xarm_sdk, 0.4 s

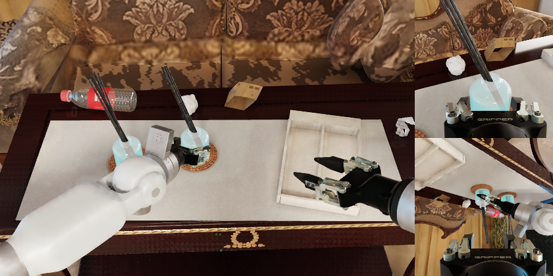R 525 -159 268, 69 60 -41, -64 77 3, 50. L 789 49 49, 80 -32 -51, -38 -93 -1, 68. Camera 8 -3 886, 69 2 -72, 1 -100 -2
right.set_servo_cartesian([524.9, -159.3, 268.3, 175.5, 65.8, -144.2])
right.set_gripper_position(412)
left.set_servo_cartesian([788.8, 49.4, 49.3, -179.1, -59.3, -23.1])
left.set_gripper_position(560)

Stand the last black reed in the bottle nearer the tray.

right.set_servo_cartesian([525.0, -159.1, 268.2, 175.5, 65.8, -144.2])
right.set_gripper_position(416)
left.set_servo_cartesian([791.7, 48.1, 56.4, -179.5, -60.1, -22.6])
left.set_gripper_position(471)
